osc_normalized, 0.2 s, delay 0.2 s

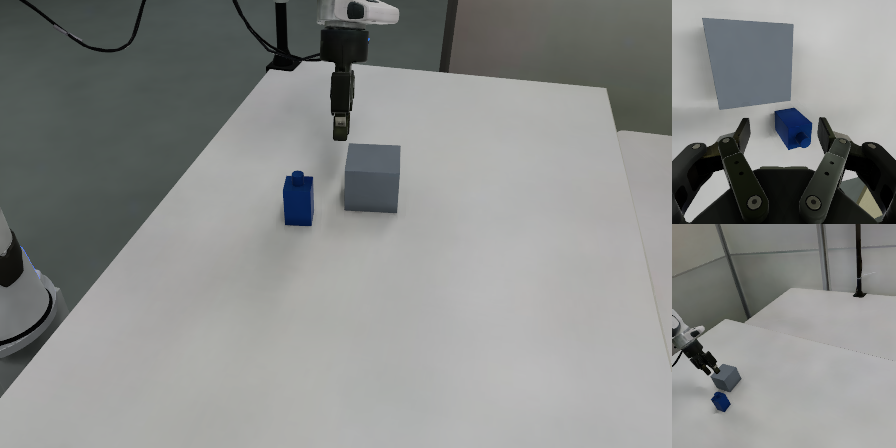R 501 296 131, 6 -37 -93, 17 -91 37, 74. Camera 722 -545 617, -21 77 -61, 97 26 0

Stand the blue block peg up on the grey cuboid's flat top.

[-0.082, -0.132, -0.001, 0.147, 0.017, 0.006, -0.68]
